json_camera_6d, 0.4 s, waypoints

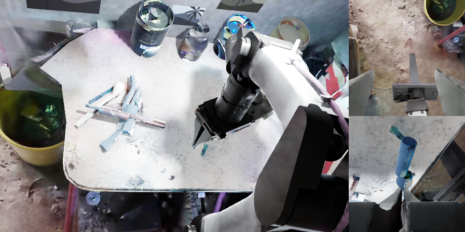R 52 53 721, -21 56 80, 49 77 -41, 3. L -398 -102 369, -31 -8 95, 95 1 31, 87. Camera 711, 28 -39 -88
{"right": {"position": [0.052, 0.053, 0.721], "rotation": [0.845, -0.305, 0.439, 0.491, 0.767, -0.412], "gripper": 0.003}, "left": {"position": [-0.398, -0.102, 0.369], "rotation": [0.030, -0.997, -0.074, 0.950, 0.006, 0.314], "gripper": 0.087}}

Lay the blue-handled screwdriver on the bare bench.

{"right": {"position": [0.098, 0.040, 0.737], "rotation": [0.924, 0.239, 0.299, -0.001, 0.782, -0.624], "gripper": 0.000}, "left": {"position": [-0.398, -0.102, 0.369], "rotation": [0.031, -0.997, -0.075, 0.950, 0.006, 0.313], "gripper": 0.087}}
